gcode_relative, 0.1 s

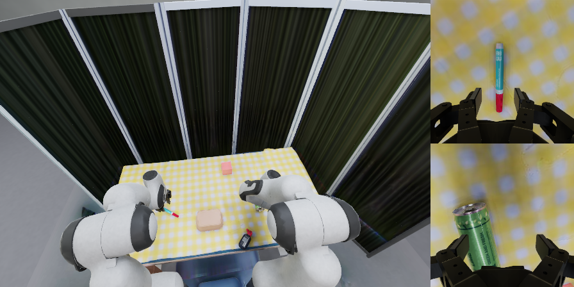R 433 -253 96, 13 13 -98, 19 97 15, 85. L 436 293 99, -1 0 -100, 86 -50 0, 44. Camera -71 -7 1138, 70 -2 -72, -7 -100 -3

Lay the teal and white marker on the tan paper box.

T1 G91 G1 X1.0 Y-3.3 Z0.0 A-1.2 B-0.3 C1.2 S85.0
T2 G91 G1 X0.0 Y-0.3 Z0.0 A0.0 B0.0 C0.0 S44.4
